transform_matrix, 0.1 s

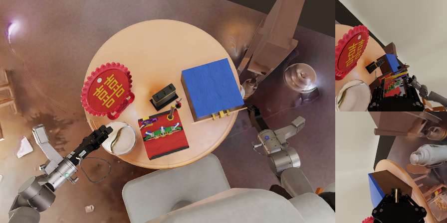R 301 -359 76, 86 -6 -50, -50 4 -87, 7. L 362 151 252, 45 -87 -20, -41 -41 82, 48. Camera 141 28 1176, 22 -8 -97, -35 -94 0
right matrix: -0.068 -0.499 0.864 0.301 -0.998 0.038 -0.056 -0.359 -0.005 -0.866 -0.500 0.076; gripper: 0.007
left matrix: 0.791 -0.411 0.454 0.362 0.288 -0.405 -0.868 0.151 0.540 0.817 -0.202 0.252; gripper: 0.048

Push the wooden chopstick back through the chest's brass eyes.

right gripper: 0.003
left matrix: 0.770 -0.462 0.441 0.390 0.234 -0.439 -0.867 0.164 0.594 0.771 -0.230 0.255
